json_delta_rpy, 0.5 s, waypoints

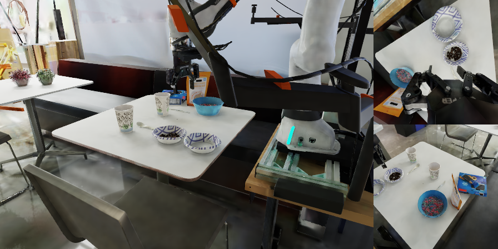R 444 107 204, -1 -10 -99, 46 88 -10, 80. Camera -62 979 464, 46 -81 -38, -87 -49 0

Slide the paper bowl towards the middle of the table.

{"arm": {"position": {"x": -121.4, "y": 138.2, "z": -11.1}, "rotation": {"roll": 3.1, "pitch": -0.7, "yaw": -31.6}}}
